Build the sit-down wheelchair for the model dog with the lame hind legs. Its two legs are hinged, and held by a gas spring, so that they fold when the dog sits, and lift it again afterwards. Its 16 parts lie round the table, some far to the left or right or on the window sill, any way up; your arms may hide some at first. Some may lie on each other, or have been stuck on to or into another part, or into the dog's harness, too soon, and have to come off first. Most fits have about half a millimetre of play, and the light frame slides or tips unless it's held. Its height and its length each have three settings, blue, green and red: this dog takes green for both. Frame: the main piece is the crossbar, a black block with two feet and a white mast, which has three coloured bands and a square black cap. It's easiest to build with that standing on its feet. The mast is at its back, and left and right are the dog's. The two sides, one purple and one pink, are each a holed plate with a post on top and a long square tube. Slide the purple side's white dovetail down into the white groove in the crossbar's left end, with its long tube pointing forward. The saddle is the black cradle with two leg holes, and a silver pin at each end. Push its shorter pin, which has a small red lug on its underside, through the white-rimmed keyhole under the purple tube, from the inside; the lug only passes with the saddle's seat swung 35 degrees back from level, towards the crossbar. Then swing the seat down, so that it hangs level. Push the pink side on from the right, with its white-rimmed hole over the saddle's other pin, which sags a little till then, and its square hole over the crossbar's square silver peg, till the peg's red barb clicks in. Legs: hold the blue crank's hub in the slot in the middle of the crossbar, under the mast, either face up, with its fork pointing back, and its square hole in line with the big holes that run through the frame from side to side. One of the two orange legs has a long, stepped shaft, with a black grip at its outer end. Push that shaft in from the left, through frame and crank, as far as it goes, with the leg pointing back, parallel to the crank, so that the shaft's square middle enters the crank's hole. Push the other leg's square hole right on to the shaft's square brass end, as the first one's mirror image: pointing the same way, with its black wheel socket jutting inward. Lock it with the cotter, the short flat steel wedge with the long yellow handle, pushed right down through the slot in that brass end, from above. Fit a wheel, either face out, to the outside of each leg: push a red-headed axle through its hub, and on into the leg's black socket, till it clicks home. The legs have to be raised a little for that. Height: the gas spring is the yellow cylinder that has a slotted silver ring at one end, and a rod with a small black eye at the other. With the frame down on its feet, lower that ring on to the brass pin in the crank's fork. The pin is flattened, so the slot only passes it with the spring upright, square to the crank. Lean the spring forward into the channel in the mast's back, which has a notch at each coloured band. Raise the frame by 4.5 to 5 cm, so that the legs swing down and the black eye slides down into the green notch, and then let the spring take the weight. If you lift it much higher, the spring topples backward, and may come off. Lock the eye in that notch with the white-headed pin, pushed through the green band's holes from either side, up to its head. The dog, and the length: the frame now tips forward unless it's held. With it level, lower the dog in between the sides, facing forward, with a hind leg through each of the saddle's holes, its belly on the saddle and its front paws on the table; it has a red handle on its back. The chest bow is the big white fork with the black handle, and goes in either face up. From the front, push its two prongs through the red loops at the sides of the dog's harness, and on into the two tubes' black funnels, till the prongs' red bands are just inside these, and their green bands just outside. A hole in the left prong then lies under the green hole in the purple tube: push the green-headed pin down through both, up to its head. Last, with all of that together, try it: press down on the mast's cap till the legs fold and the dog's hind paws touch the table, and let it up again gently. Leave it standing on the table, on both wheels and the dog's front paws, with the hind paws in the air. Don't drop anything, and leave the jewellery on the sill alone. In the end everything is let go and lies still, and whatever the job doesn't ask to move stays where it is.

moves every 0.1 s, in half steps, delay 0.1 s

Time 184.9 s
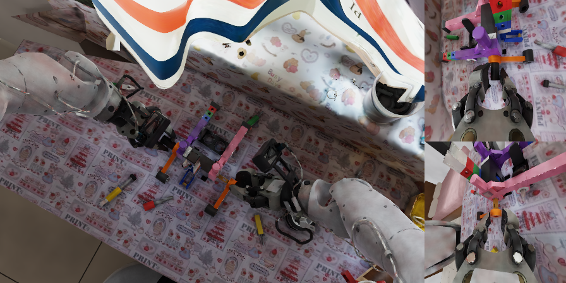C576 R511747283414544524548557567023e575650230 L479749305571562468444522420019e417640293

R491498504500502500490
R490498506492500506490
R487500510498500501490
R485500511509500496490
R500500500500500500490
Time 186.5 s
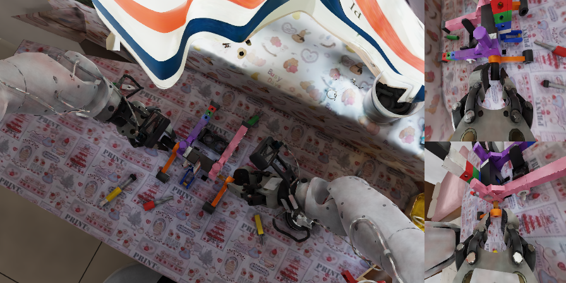C576 R510747284414545524549557567023e575650230 L479749305571562468445522420019e417640293

R485496511503500501490e503506497
R483496511492500506490e498518494
R487496510494502507490
R500500500500500500490
R500500500 L502500495
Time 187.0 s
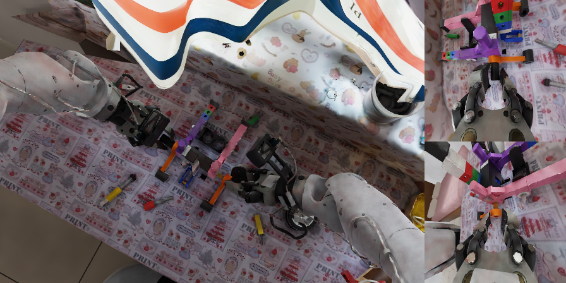C576 R509747285414545524548557566023e575652230 L479749306571563468445522420019e417640293

L502500495
L502500495
L503500497
R500498500498502501490 L503500497
R502496499 L502500495
R502496499499502498490
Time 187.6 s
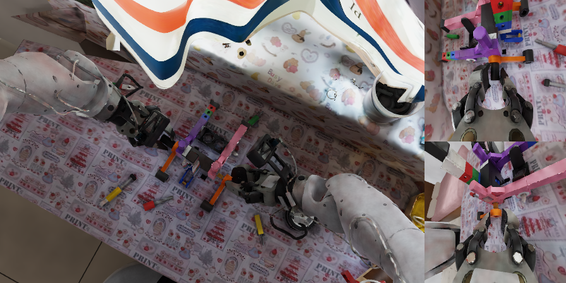C576 R509747285414546524549557566023e576651230 L479749306571563468445522420019e417640293

R503496501498504496490
R501496502
R501496502
R502496504
R500496504
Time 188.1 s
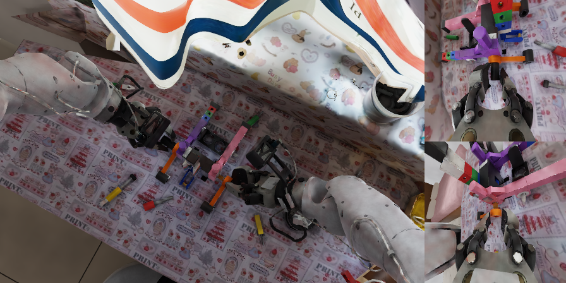C576 R509747284415547524551557565023e577649230 L479749305571562468445522420019e417640293

R500496504
R500496504
R500496504
R500496504e505506496
R500498504e505506496
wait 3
R495498504497500503490
R493498505495500504490
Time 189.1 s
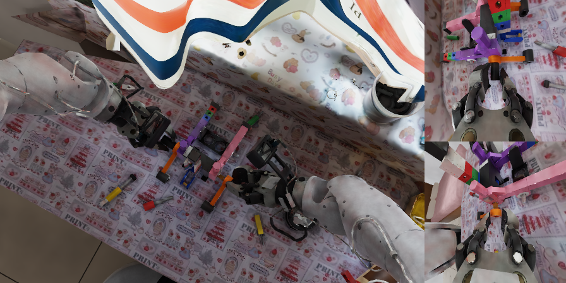C576 R510746285415547524550558564023e577650229 L479749305571562468445522420019e417640293

R490498506503500501490
R488498507511500495490
R486496508503500501490
R484496509492500508490
R482496509499502503490
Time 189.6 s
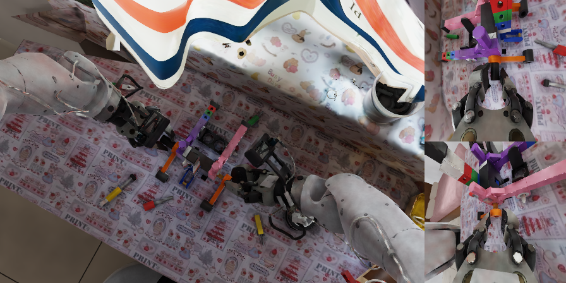C576 R509747285415548524550558564023e577650229 L479749306571563468445522420019e417640293

R480496510509502496490e506500498
R500500500500500500490 L505498496
R500500500500500500490 L507498495
L505498496
L503498497
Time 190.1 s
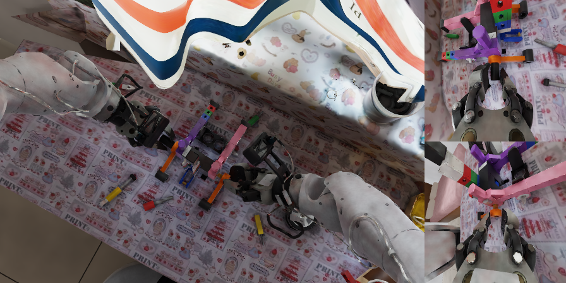C576 R508747286416548525551556565023e577651229 L479749306571563468445522420019e417640293

L505498496
L505498496
R498498501507500501490 L503498497496502502490
R500498500512498502490 L503496497494502502490
R498498501505500502490 L504498498
R496500502
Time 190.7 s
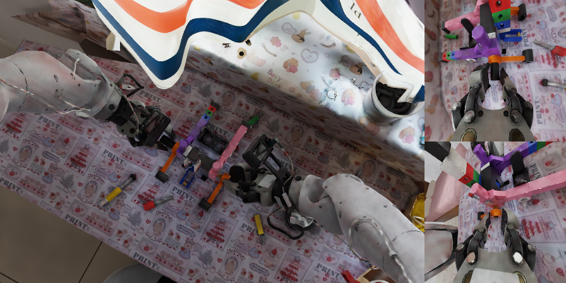C576 R508746286415547526550553568023e578651229 L479749305570563466444520420019e417640293

R493500503
R491500504
R489500505
R490500506
R488500507
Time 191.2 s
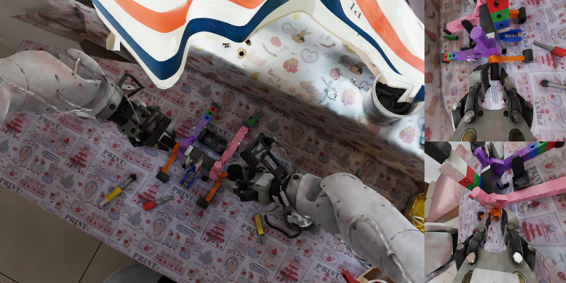C576 R507746287416547526551553568023e577651229 L479749305570563466444520420019e418640293

R490502506e498512496
R491500504e502512495
R492498506
R493498505
R494498502
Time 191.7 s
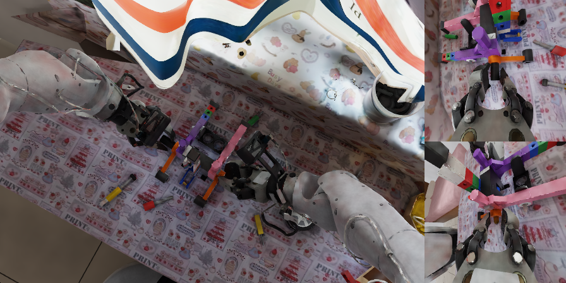C576 R505747288416547526551553568023e576653229 L479749305570563466444519420019e417640293

R494498502
R494498502
R494498502
R494498502
R494498502
R494498502
R486498508 L495498504
R479498513 L487498510
R474498515 L481498512
R474498515 L481500512
R483498507501500502514 L490500506
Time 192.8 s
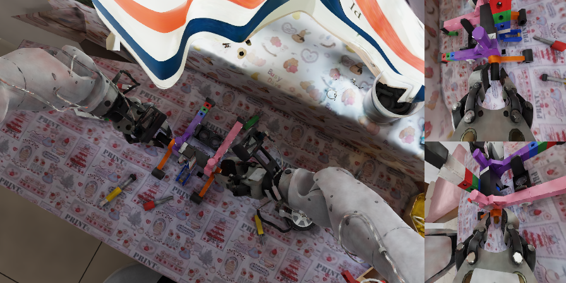C576 R502747290416547526551553568023e575653229 L476749308570563466444520420019e417641293

R493498499501500502513
R495498498501500502510
R498502494
R520492490
R543480482
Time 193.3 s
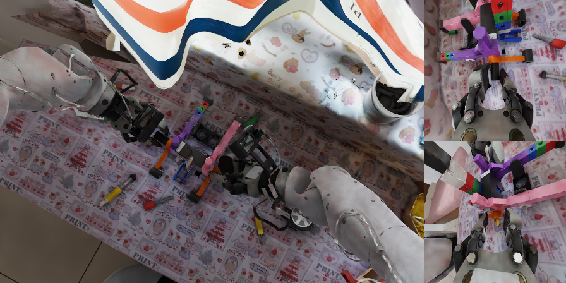C576 R502746290415546527550554568034e575653229 L475749308570563466444519420019e417641293

R548480485498502490500
R540486486495504483500
R519490488490504476500
R510498492487506469500
R499498492486506467500
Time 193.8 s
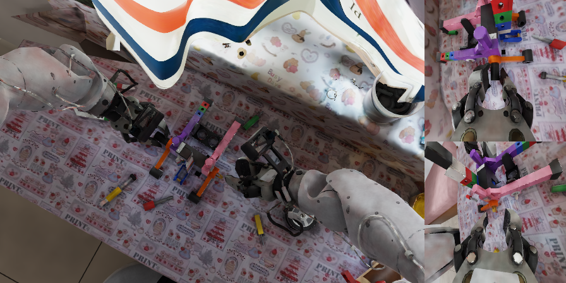C576 R511742288424559528561549562034e581642229 L475749307570563466444519420019e417641293

R496498491488506466500
R496498491487504464500
R495498489485504465500
R493496494488506466500e466464516
R492498492488506466500
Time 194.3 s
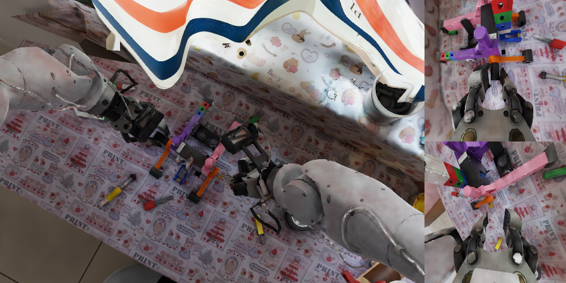C576 R512743287453585524581531550034e573628234 L475749307570563466444519420019e417641293

R492498492486506467500
R493498494488504466500
R496498495488504466500
R498498494486506467500
R501500487483508470500
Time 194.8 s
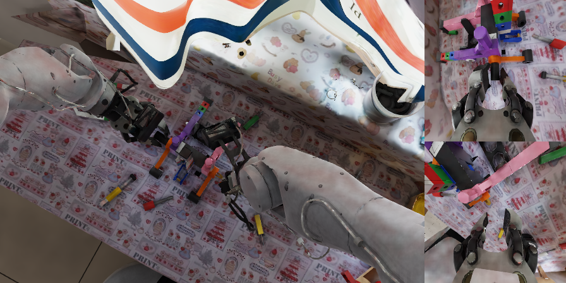C576 R512743286480597516590512541034e563623238 L475749308570563466444519420019e417641293

R507502480482508473500
R517504469477508477496e484518504
R526504459475510480500e501524502
R527508450472514490492
R528510452475512493494
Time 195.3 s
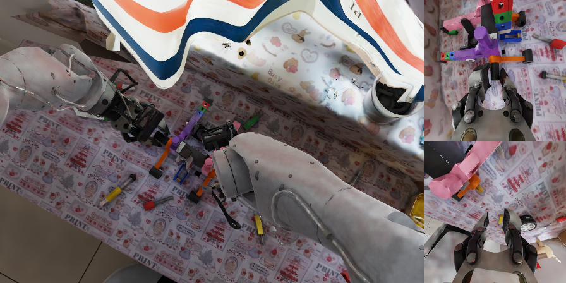C576 R517743276502600493595500531029e556625240 L475749308570563466444519420019e417641293

R531510459480510493500
R519506477488504496500
R515506483490504498495e520520496
R515506479490506498495e523524497
R512508476488506498500
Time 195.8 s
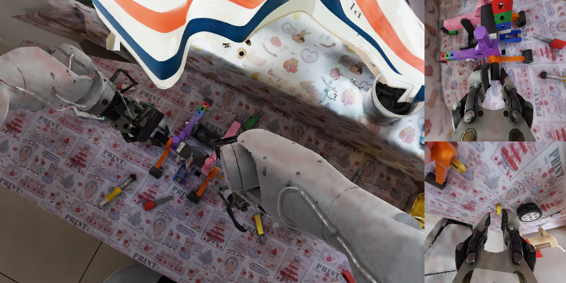C576 R523744270505598481597500524021e558627240 L475749308570563466444519420019e417641293

R511506478490504498500
R510506483493502499500
R511504485493502499500
R511504485493502499500e514516496
R509506485495502498500e516520496
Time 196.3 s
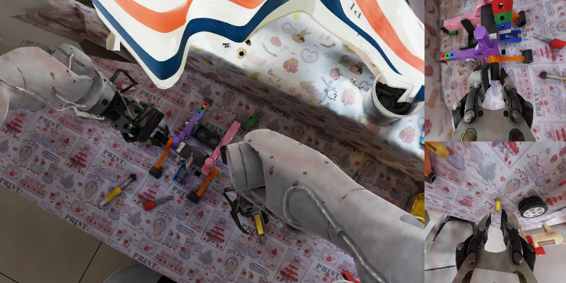C576 R525744266506597475598500522021e560629239 L475749308570563466444519420019e417641293

R505506485494504500500
R504504488
R502504495
R501504497
R500504496
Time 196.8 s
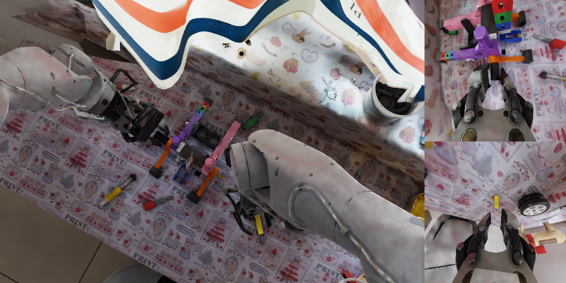C576 R526745264505596472598500520021e562631239 L475749308570563466444519420019e417641293

R500502496
R500502496
R500502496
R500502496
R500502496
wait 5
R502506499
R501512497
R503514497499498498500
R501514497
R500508500
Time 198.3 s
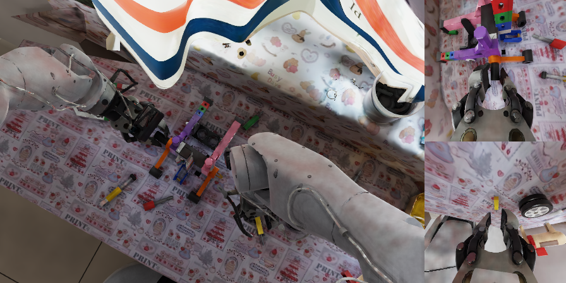C576 R526747263506596471598500521021e562633239 L475749308570563466444519420019e417641293

R500510500e507514497
R502512499e509518496
R498514494
R499510498502500499500
R502510499
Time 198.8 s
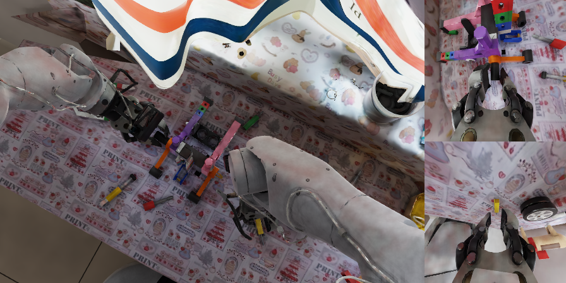C576 R526750263507596472598499521021e562636238 L475749308570563466444519420019e417641293

R501512497
R500512496
R501512497
R502514499e507518495
R504514498e508520494
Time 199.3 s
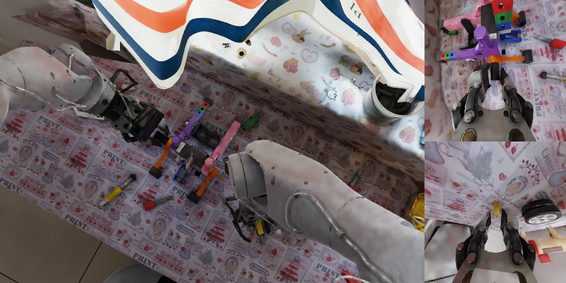C576 R526752262507596472598499522021e562638238 L475749308570563466444519420019e417641293

R498512496
R501512497
R501512497
R502508499500500500479
R501502502500500500479
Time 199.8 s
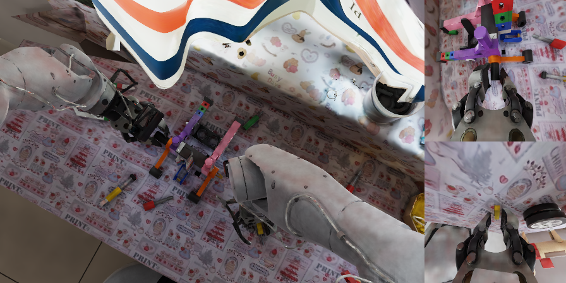C576 R526755261507596472598499522010e563641237 L475749308570563466444519420019e417641293

R502500504500500500491
R501500502500500500491
R501500502500500500491
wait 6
R498474501503498501491
R496446502
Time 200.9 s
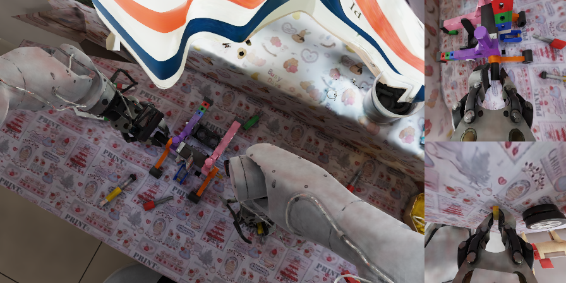C576 R526754260507596472597500522010e564639237 L475749308570563466444519420019e417641293

R491450515518498501491
R487468525531496502491
R481478521535494505491
R481482521536494504491
R480484519536492504491
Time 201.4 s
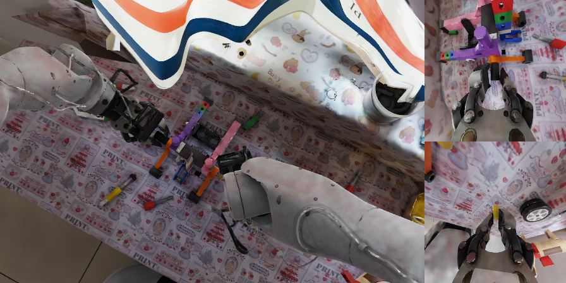C576 R523746266505600498597495525010e570633236 L475749308570563466444519420019e417641293

R478484520536492504491
R476482521535488505491
R473484520530484505491
R475486519526480505491e498482501
R476488516524476505491e494478502
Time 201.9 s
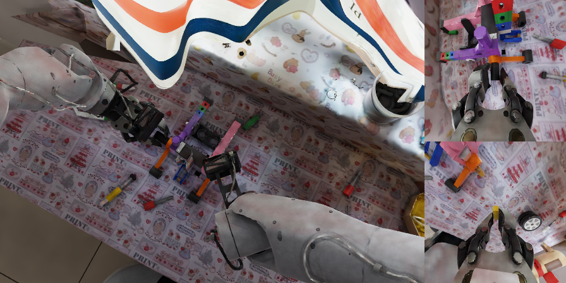C576 R516743272499596528593491535010e575632234 L475749308570563466444519420019e417641293

R486488514528478506491
R489492511531482507491
R494496507530482509491
R491498504531482511491
R493496505529482512491
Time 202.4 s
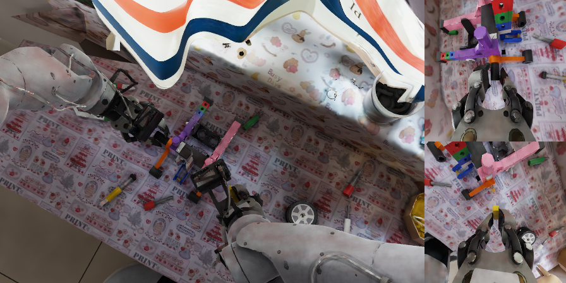C576 R512740277484583553586485549010e578631232 L475749308570563466444519420019e417641293

R491496504525480513491e514502492
R492492508523478514491e512498493
R493490509523476514491
R495488513522478517491
R495490515520478518491
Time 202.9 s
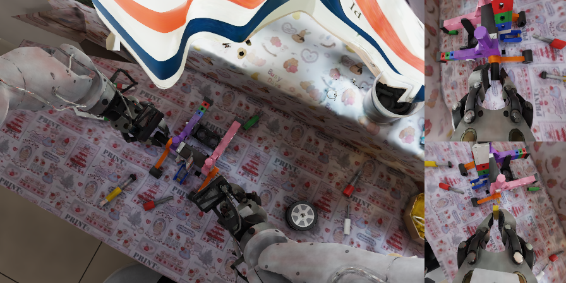C576 R508737279462567564577485562010e582634230 L475749308570563466444519420019e417641293

R495490515520478518491
R495490515522478517491
R495492515522476517491
R495492515522476517491
R496492517522478517491
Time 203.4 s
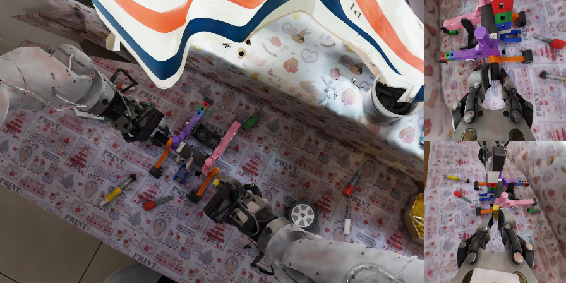C576 R504733282435543563562483576010e584638227 L475749308570563466444519420019e417641293

R493492516522478517491
R496502512513486510491
R498510510506494504491
R492508508503496503491
R492510508503496503491
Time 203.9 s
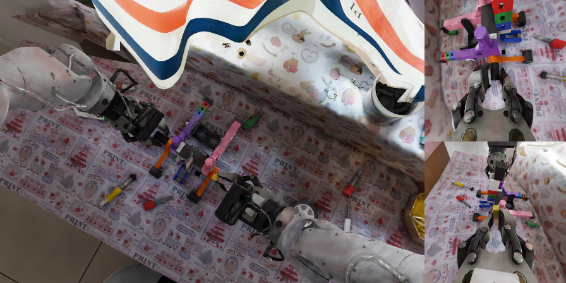C576 R503733285425531559555480581010e583644227 L475749308570563466444519420019e417641293

R493506505
R497502503
hold
hold
hold
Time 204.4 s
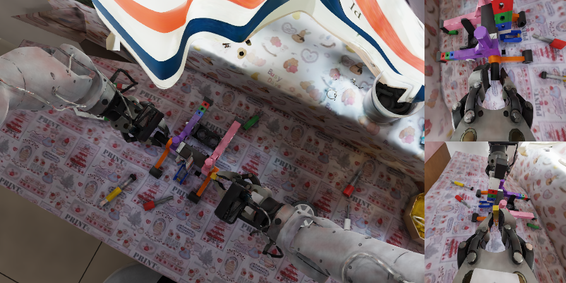C576 R502734286424530558554479581010e582646227 L475749308570563466444519420019e417641293

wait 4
R502504499501502502491
R504508500502502504491
R504512500
R505512502501502502491
R504510500
R502510499
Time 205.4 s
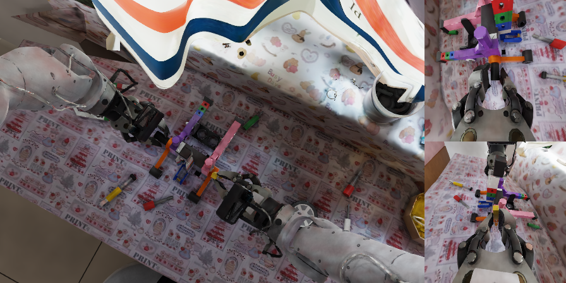C576 R502735286424527559555479581010e582649227 L475749308570563466444519420019e417641293

R503510501
R503512501
R503514501
R503516501
R503510501
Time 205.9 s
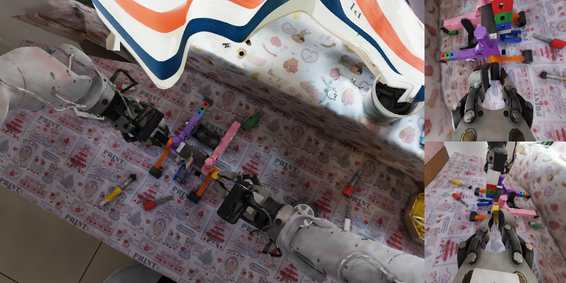C576 R503738287424527559556479580010e581651226 L475749308570563466444519420019e417641293

R503510501
R503514501
R503512501
R502506499
hold
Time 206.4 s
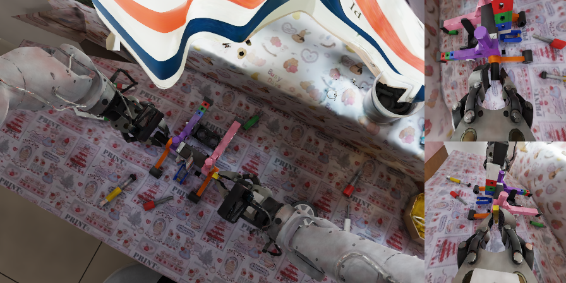C576 R503740287424527559556479580010e580653226 L475749308570563466444519420019e417641293

R502500499
R501496497
hold
hold
hold
hold
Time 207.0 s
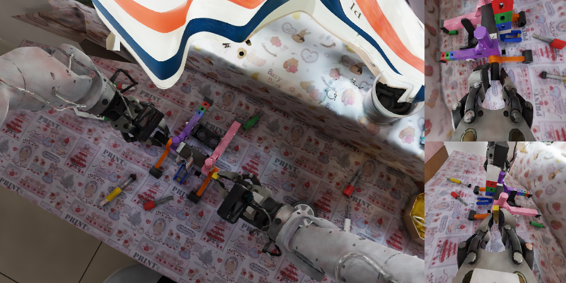C576 R503739287424527559556479580010e580652226 L475749308570563466444519420019e417641293

R502504499
R503506501
R503508501
R501508502
R501506502
R501508502
R500500500
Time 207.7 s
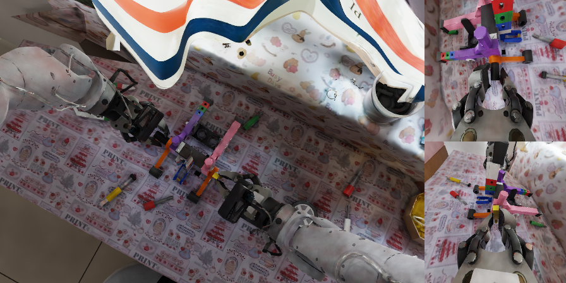C576 R503740287424526559556480581010e580653226 L475749308570563466444519420019e417641293

hold
hold
hold
hold
R500500500501500502514 L500500500508500494490
R500500500501500502512 L501500502517500489490
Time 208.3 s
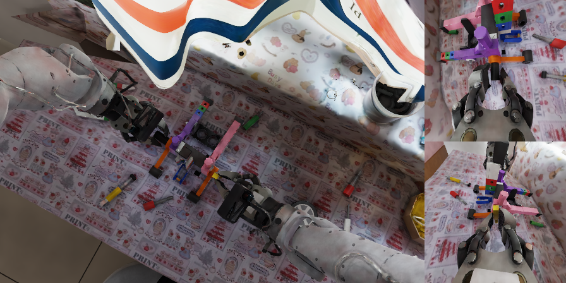C576 R503740287424527559556479580011e580653226 L475749308571563467444521420019e417641293

R500502500500500500509 L500498500510498494516
L499498498502498499516
L502498499500500500513
hold
hold
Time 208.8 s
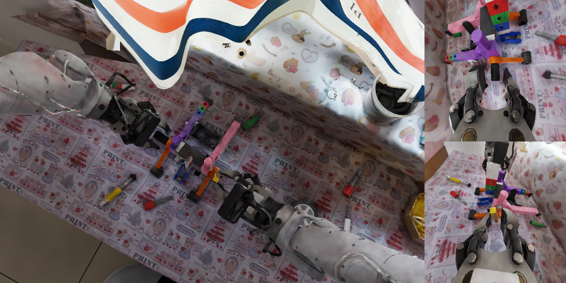C576 R503740287424526559556480580020e580652226 L476749308573562471445528421034e415640292

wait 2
R512482493
R526464485498498501500
R553466491488492498500 L487482505
R571476499480488498500 L474462511
R564482508483492496500 L472464511
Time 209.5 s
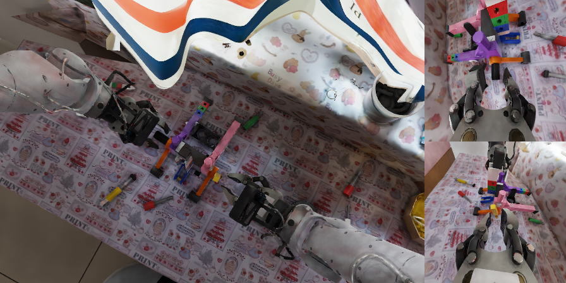C576 R511735284420531552551488585020e585645225 L473745309573562471445528422034e413638292

R564486508483490496500 L486468488495496493500
R569486504478486498500 L496468465490492487500
R569486510483490496500 L497474467490492487500
R565486510483492496500 L505476455488490486500
R565488506479492496500 L515474442483488481500
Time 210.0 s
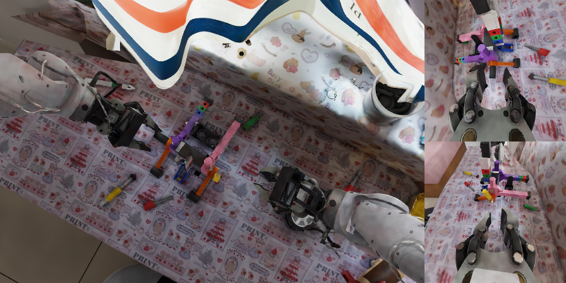C576 R524733284416540538542502591020e588637225 L472739304579554471451528417034e406634290

R560490510483496496500 L513476443484490483500
R553490508483500496500 L516480444485488485500
R552492505476502495500 L522478439484486483500
R547492509482502494500 L516484446486488486500
R541492509484508493500 L524492449485486491500
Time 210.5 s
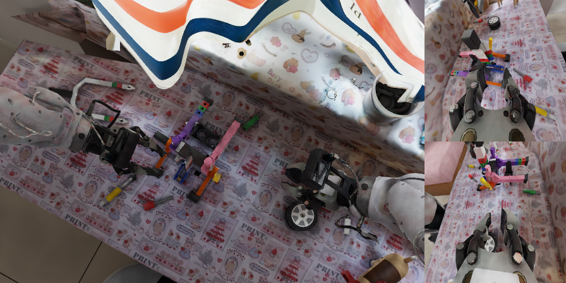C576 R537731284417549527540520590020e589633225 L477733289589538474464523410034e400635286

R539496505478514494500 L536494446485482491500
R530494505482510494500e490476508 L531496450486486493500
R526494505486512493500e490472508 L534502458488484498513
R523496503485516491500 L547508457489480500513
R520496501486514493500 L547506452487484499508
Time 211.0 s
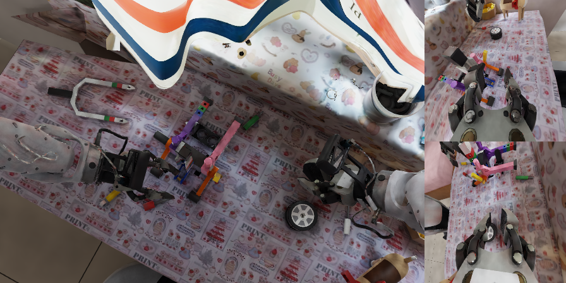C576 R546731285423558527551531580020e588628226 L486732279594532484479515403042e399639285

R513498501490516491500 L550514458488484503512e507528495
R512498502494518490500 L556520464490482506511e512532497
R510496498494518490500 L560518458488482507507
R506496500496510495500 L538510471493490503500
R502496499500510494500 L539510473493490503511
